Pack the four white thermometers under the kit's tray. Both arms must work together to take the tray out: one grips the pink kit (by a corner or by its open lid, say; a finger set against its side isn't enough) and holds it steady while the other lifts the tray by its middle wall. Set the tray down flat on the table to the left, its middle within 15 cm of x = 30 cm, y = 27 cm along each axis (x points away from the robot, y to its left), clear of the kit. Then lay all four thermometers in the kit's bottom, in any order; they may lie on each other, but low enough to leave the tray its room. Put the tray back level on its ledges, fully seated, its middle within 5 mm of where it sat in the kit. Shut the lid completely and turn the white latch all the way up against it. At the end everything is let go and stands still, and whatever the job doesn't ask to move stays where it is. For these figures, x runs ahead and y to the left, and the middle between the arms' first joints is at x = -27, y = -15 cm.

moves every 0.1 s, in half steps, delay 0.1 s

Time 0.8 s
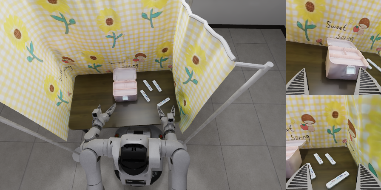C563 R547804383495537593600509502110e536766218 L430800383515546587597476497118e425776227

R465508566 L516500528493518508500
R478502546 L509498520496510506500
R478502546498498501494e506556555 L508496521496510506500
R469508555496496502494 L513502523495514507500e448534576
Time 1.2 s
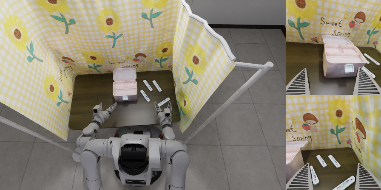C563 R541806393493538592599510503104e536779229 L433801387520551583597480489114e415785239

R460504565 L514498529495516507500e412514580
R475500545 L503498521496510506500
R478502546500498500494 L499502521495510509494
R469508555496498502494 L510504522493514508494e404472564
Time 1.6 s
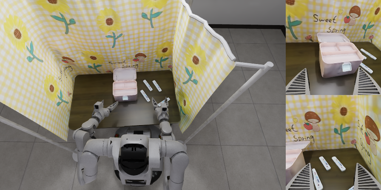C563 R535808403491539592599511505098e535789241 L436801391526555579597482481112e403787252

R465506566496498502500 L504504527493516512500e396462574
R466504567498498501496 L505500533493518514500
R464504568498496501495 L511500537493520512500
R471502551 L505498529494514512500e428446568
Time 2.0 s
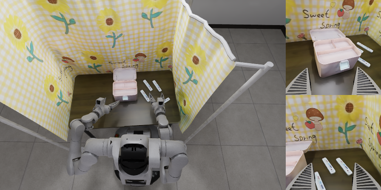C563 R528810415489542590599512507090e532796256 L439803395531562572595487470108e386781266

R470500552498498501500 L506500531494516512494e426428568
R466506558496498502500 L513502536491522513494
R464504564496498502492 L512500543492524515494
R463504562496498500492 L507496548493524519500e448396596
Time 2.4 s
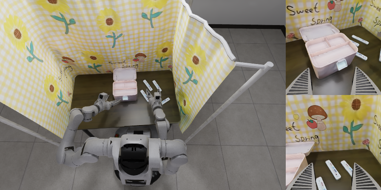C563 R522812426487544589599513508087e529799270 L443804401536569563590491458101e373768282

R463502562494498501493 L506496546493524519495e453380591
R463502562 L501492548495522518500
R461500563496498502494 L501488553497522517495
R461502563494498501495 L502484555499522516500e494400585
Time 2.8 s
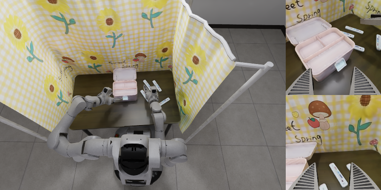C563 R515814437486547587599514509076e525799285 L447807407539578550581496442094e366750301

R461500563494498501493 L500480555500522518494e502414583
R461500563494498501500 L495470564502520519500
R463500562494498501494e491482578 L503466563502522514494
R465500561493500499500e493478579 L515472555500524513500e524456577
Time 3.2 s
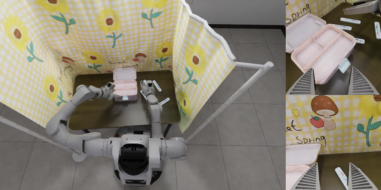C563 R507816449484551584598515510067e520796299 L449809415537584539570503429085e368738318

R468502562491500500493 L513478549500524513493e525444575
R464500564492498502495 L509466560502524514495
R463498562492500502493 L511472557502524513493
R463496562489500501495 L518474551501526511495
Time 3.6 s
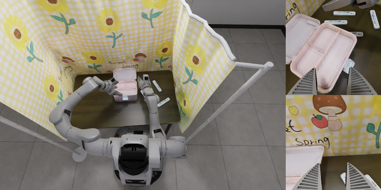C563 R500818461484557581598515509057e518790314 L451811422533590529556506417075e373730333

R461494563489498501492e495452582 L513476547501526511492
R459494562489498501495e501450581 L512478548501526511495
R471494560490500498493 L509482542499526512491
R475488554493502499495 L508482536498524510494e539456539
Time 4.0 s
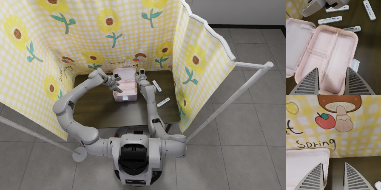C563 R492820472483564575598516509047e516781329 L452811428529594520539507408064e380722344

R477486535 L507482528500516504500
R481488529496500502500e512470539 L502482528500516504494
R484496527494500501500e518470542 L496496520496520506493
R496492529 L500494518498516505500
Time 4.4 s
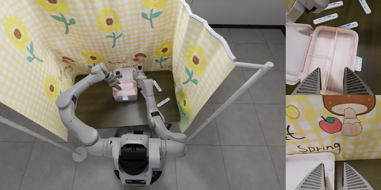C563 R487820478483567572598517508043e515773338 L452810432527595513526506404054e386716350

R493490523497500499495 L499492516497514504495
R489494519497500499495 L498496510497514504495e526472518
R490490516 L496496511497512504500e525468515
R494492512e518494516 L502484514501506502500
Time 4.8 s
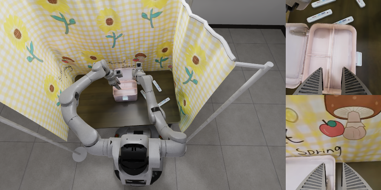C563 R486819482484569570599515508038e516767343 L451812434524597507516503401046e391713353

R498494510499502503500e522494518 L503488510500506500500
R507498514 L498498501496508502500
R502496513499502498500 L495500504496508502500e520478510
R494496510 L496498506496508502494e523474511
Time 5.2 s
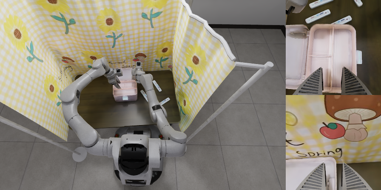C563 R485819483484570569598516506038e518766346 L451811434524597503511501401046e394710355

R492492511498500501500e512484516 L499486512500508500494
R493494508e513492514 L503490505
R509492509
R504496503
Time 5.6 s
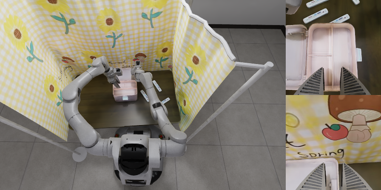C563 R484819485484571568598517506038e519763348 L450811435523597502507500400040e397708357

hold
hold
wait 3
R501524506 L505526502
R503550512 L512554503
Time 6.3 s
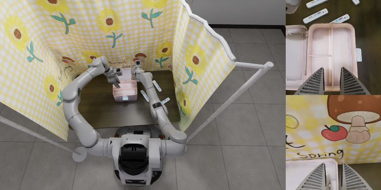C563 R484819485484571569598517506038e519763348 L450811436523597502507500400040e397708357

R509560514 L515570499
R510554515 L516570497
R506538513 L515556495e522516514
R504528509 L513542496e521508512
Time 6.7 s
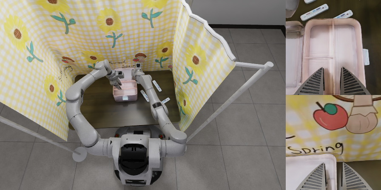C563 R484830487483571568598517506038e520763348 L453823436523597502507500400040e400713359

R502518508 L510518506
R501512506 L508512503
R501506506e510498506 L505514497
R498504505e512500506 L505512497
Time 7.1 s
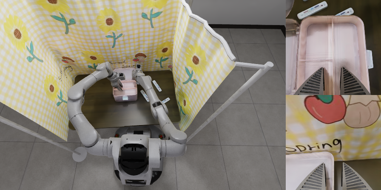C563 R484835488483571568598517506038e520762349 L454827436523597502507501400040e402714360

R512500507502502499462 L504508498498502501461
R509496505502502499462 L502506499500502500461
R501498502500500500483 L502504499500500500482
R499504498
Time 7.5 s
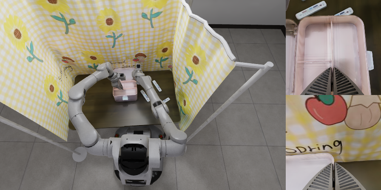C563 R485834489484570569598516506002e521762350 L455828436523597501506500400002e403715361

hold
hold
L499492498
L499484498
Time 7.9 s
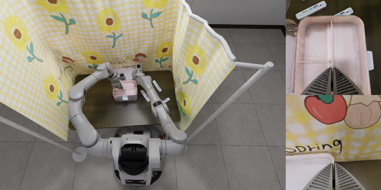C563 R485835489484571569598517506002e521762350 L455828436523597501506500400002e403714361

L500472500
L498466501e503470496
L498470501e504470498
L501470506
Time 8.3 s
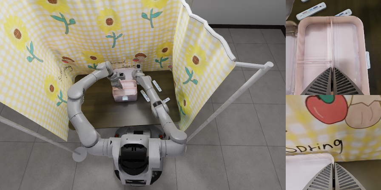C563 R484835489483571569598517506002e521762350 L454825436523597501507500400002e402712360

L504476503
L504482498
L502484499
L500486500
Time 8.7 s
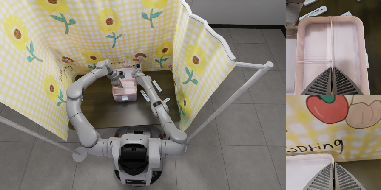C563 R484835489483571569598517506002e521762350 L455820436523597502506500400002e403709360

L500486500
L499486498e506480499
Re512504503 L499490498e506480499
Re512504503 L505486506
